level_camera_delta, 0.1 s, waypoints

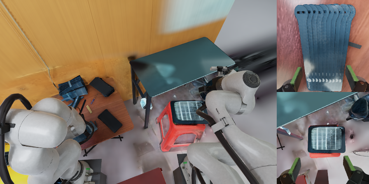R 410 751 523, -4 88 47, 100 2 5, 91. L -414 1116 407, 2 100 1, -71 1 70, 91. Camera 1140, -1 82 57, 100 1 0

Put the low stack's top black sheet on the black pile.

L506457520500501502500
